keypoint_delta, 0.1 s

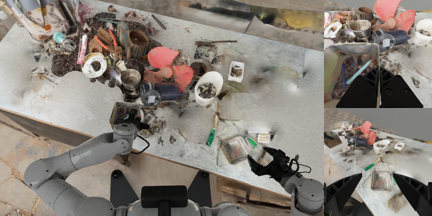R 413 985 253, -35 58 74, 91 2 41, 80. L -112 1049 449, 11 75 65, 98 1 -18, 2. Camera 1219, 0 90 43, 100 -1 0

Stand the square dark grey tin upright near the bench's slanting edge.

L565544478529502483540503489
